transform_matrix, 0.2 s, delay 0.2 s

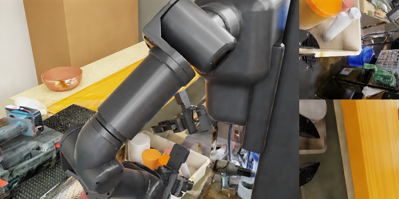R 340 -228 122, 87 -8 -48, -13 -99 -8, 48. L 105 -43 62, -6 -81 -58, -99 11 -6, 7. Camera -201 722 804, 47 -76 -45, -85 -52 0
right matrix: 0.466 -0.132 0.875 0.340 -0.137 -0.988 -0.076 -0.228 0.874 -0.084 -0.479 0.122; gripper: 0.048
left matrix: -0.112 -0.992 -0.059 0.105 -0.572 0.113 -0.812 -0.043 0.812 -0.057 -0.580 0.062; gripper: 0.007

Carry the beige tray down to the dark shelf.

right matrix: 0.467 -0.133 0.874 0.337 -0.137 -0.988 -0.078 -0.229 0.874 -0.083 -0.479 0.127; gripper: 0.049
left matrix: -0.111 -0.992 -0.057 0.105 -0.572 0.111 -0.813 -0.043 0.812 -0.058 -0.580 0.062; gripper: 0.000
